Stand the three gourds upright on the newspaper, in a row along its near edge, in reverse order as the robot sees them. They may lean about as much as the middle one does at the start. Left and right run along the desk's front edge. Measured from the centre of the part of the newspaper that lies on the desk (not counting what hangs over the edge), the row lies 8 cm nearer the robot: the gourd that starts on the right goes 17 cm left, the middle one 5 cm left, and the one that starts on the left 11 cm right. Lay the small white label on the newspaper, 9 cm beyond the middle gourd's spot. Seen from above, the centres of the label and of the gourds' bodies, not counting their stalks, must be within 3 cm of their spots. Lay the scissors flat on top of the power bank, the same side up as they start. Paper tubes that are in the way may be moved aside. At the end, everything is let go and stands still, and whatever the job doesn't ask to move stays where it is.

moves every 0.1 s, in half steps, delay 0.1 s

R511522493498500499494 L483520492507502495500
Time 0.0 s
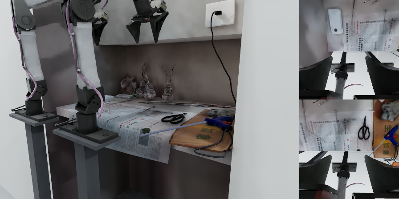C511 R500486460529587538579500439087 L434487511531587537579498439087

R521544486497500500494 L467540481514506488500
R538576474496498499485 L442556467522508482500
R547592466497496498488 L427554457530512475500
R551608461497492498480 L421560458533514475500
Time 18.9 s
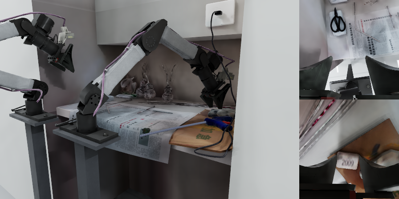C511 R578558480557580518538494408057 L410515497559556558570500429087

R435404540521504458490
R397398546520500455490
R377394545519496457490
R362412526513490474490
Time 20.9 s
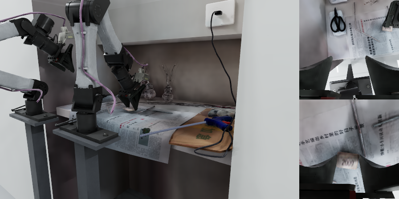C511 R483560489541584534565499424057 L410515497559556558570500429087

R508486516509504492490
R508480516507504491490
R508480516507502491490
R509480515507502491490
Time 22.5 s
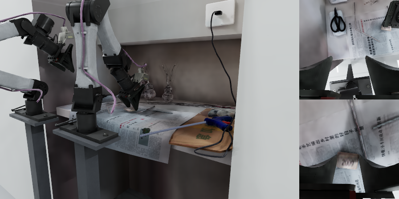C511 R484559490546582535563498423057 L410515497559556558570500429087

R500498503
hold
hold
R500500500500500500520 L525508510500502497500
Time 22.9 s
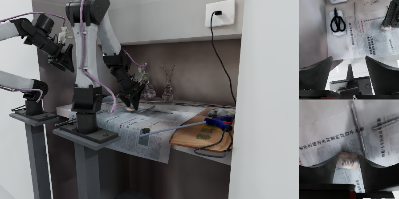C511 R484559491546581536563499423057 L410515497559556558570500429087

R500500500500500500520 L551514520501504496500
R500500500500500500515 L585534534498504496491
L602552548496498499490
R500476500507500498500 L620562554496496499489
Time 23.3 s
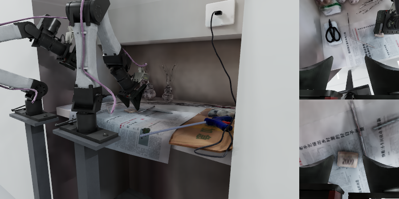C511 R484559491546581536563499423076 L423514501568549555563499423081

R503454500515498494500 L629566556496496499494
R522442482520490491500 L634564553496496499494
R539454457518482486500 L636564547497500500500
R558478421510470485500 L640562542496502502500
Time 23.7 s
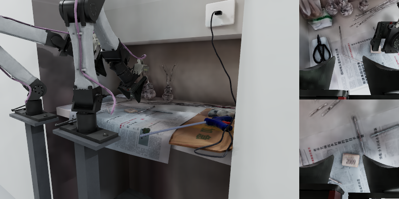C511 R486547493550572548564507424076 L449523510572545553560497420071

R563496404502460484500 L647548540498502499500
R562498406504450482500 L659526544502504494500
R554498415505442481500 L665516547505504491500
R545498424506438482500 L663516555505504491500
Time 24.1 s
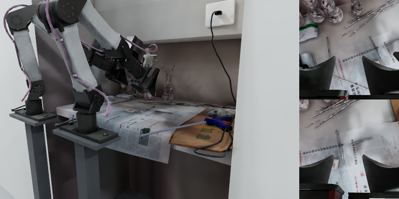C511 R503538479554559559571506430076 L474533516574546549557496418070

R538498433508434483500 L661522561503504492500
R520502452510436487500 L654520576502506494500
R504502472510442490500 L651520587502508494500
R485508496508452496500 L628516586502510494500
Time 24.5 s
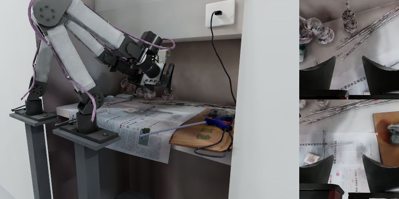C511 R515535465548551571583501444076 L501539527577543548555495417070

R478506508506466499500 L604518585501510498500
R480504512504476501500 L568516569502508501500
R487506507503484502500 L549510554503508500500
R489508504502490504500 L526506531502508501500
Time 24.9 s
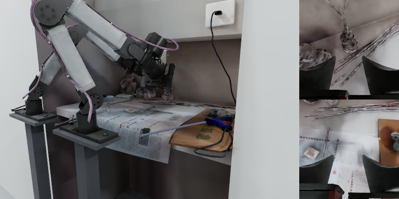C511 R514534465539548578590499456076 L518541538579541546553494415070

R490508503502492507500 L515506520502506501500
R493508502501494506500 L506506512
R497506500 L504508514
L503510512
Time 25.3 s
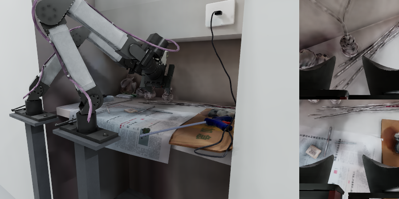C511 R513535466535548580591501459076 L520541540580541545551494414070

L503508512
L501508511
L499506507
L500502503
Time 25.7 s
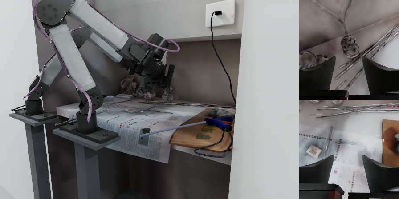C511 R513535466535548581592501460076 L520542541580541544551494414070

hold
hold
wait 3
L512506507
L523512516499500502500
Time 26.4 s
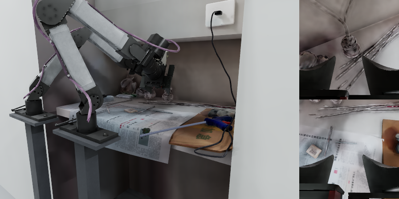C511 R513535466535548580592501460076 L521542542580541544550495414070

L535516523
L540518527
L542514528
L540510527
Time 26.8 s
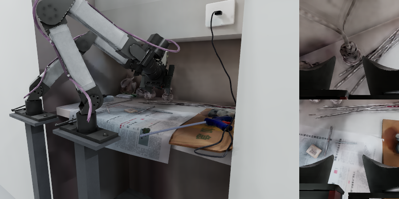C511 R513535466534548580592501460076 L527545545579542543550495414070

L534506522
L525504517
L513500510
L506500505
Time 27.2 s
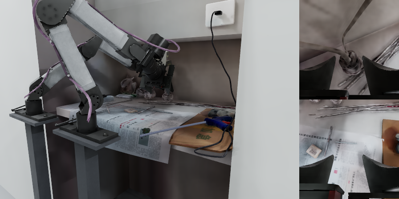C511 R513535466534548580592501460076 L532547548580542544550495414070

L500500503500500500460
L500500503500500500460
L499502502500500503460
L499502502502500501460
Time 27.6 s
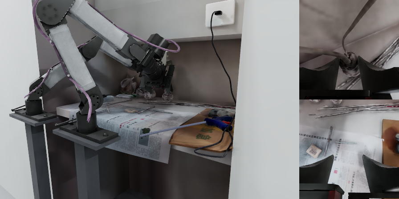C511 R513535466535548580592501460076 L533546548580542543550495414047

L499502502500500500460
L499502502500500500460
L500482503501498498490
L500462503504498495490
L497436500507498488490
L496412499512498482490
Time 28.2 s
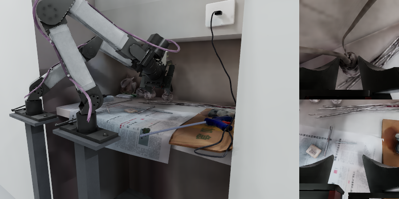C511 R513535466535548580591501460076 L533546549580542543550495413047

L474396487518496468490
L450384476525496459490
L421386455525500456490
L403402439522504459490
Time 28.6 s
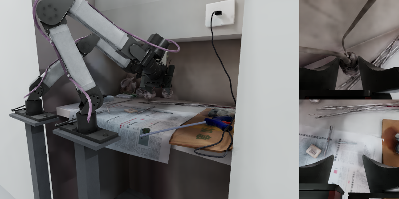C511 R513535466535548580591501460076 L530538547586523547549495413047

L391432429514506473490
L386456425508508486490
L375466416501508498490
L366462409499508504490
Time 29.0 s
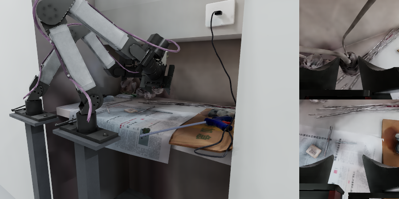C511 R513535466535548580591501460076 L512532536588508546547495412047

L361456405497508508490
L361460402495508509490
L357474400494508513490
L357488400493508515490
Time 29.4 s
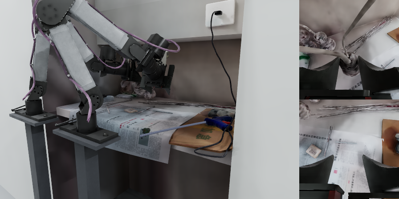C511 R513535466535548580591501460076 L489530522589518543544495411047

L360500399493510515490
L363510399493512515490
L376524409493516515490
L389534417494518513490
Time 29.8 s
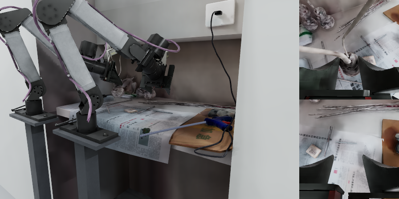C511 R513535466535548580591501460076 L464532507587533538542495409047

L419536435497518510490
L436538449498514509490
L456540462498512506490
L465544470499508504490
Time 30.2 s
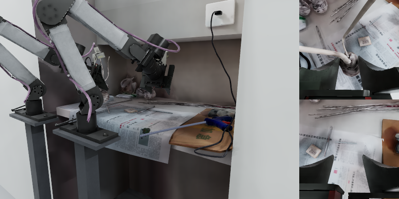C511 R513535466535548580591501460076 L451537498586540531536495407047

L475546477498506503490
L481546482
L487530487
L490520490
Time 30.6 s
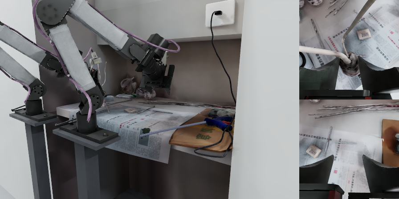C511 R513535466535548580591501460076 L448542495586542528533495406047

L492516491
L493512492
L491514493
L491512493
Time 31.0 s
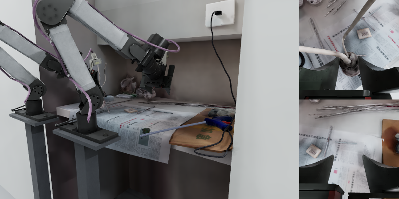C511 R513535466535548580591501460076 L448543495586542528533495406047

L492508494
L498498496
hold
hold
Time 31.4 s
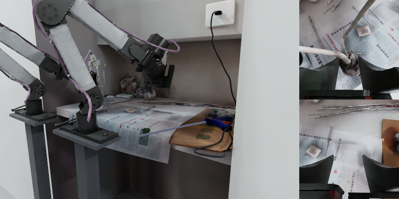C511 R513535466535548580591501460076 L447544494586542527533494406047

hold
hold
hold
R496500528502496497500 L500500500500500500520
R493502553504490495500 L500502500500500500520
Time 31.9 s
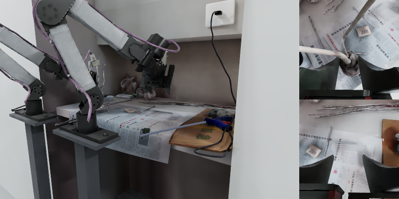C511 R513535466535548580591501460076 L447544494587542528533494406048

R484506594507482495500 L500502500500500500517
R477510619507476495500
R472506644508474493500 L485488493
R471504656506472492500 L472472488500504500500
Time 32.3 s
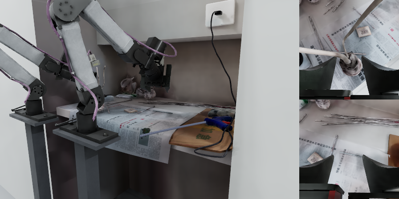C511 R512536482527543586596496472076 L446545494586542527533494406066

R467504660507472491500 L457448489501502498500
R466504659507470491500 L453428496502500497500
R468506659506474492500 L444408512506488499507
R474506661505478491500 L436398526506478502507
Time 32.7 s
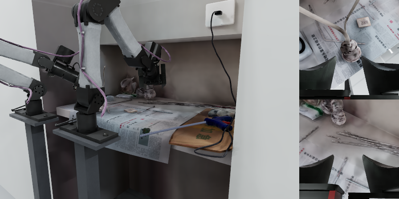C511 R507537510512538592599491490076 L436542491583548528535492407067

R482506662503486492500 L426400536505470507510
R488508659501490493500 L421408539504468511506
R495508639 L421410539504468511509
R498512618 L423414536506470512506
